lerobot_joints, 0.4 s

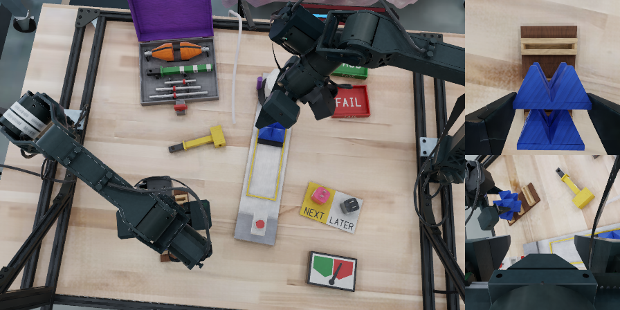R joints -15 103 100 -59 -29 -162, 31 -19 240, -37 53 -77, 79 -26 -56, 79. L joints -33 111 86 -71 -4 -135, -177 169 85, 12 3 -99, 19 -98 -1, 64. Camera -258 27 964, 26 2 -97, 8 -100 0
{"right_j1.pos": -15.3, "right_j2.pos": 103.0, "right_j3.pos": 100.4, "right_j4.pos": -58.9, "right_j5.pos": -29.2, "right_j6.pos": -162.2, "right_grip.pos": 99, "left_j1.pos": -33.4, "left_j2.pos": 110.7, "left_j3.pos": 85.7, "left_j4.pos": -70.6, "left_j5.pos": -4.5, "left_j6.pos": -134.9, "left_grip.pos": 80}

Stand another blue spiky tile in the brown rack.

{"right_j1.pos": -15.3, "right_j2.pos": 103.0, "right_j3.pos": 100.4, "right_j4.pos": -58.9, "right_j5.pos": -29.2, "right_j6.pos": -162.2, "right_grip.pos": 100, "left_j1.pos": -33.4, "left_j2.pos": 110.9, "left_j3.pos": 85.2, "left_j4.pos": -69.8, "left_j5.pos": -4.5, "left_j6.pos": -134.9, "left_grip.pos": 66}
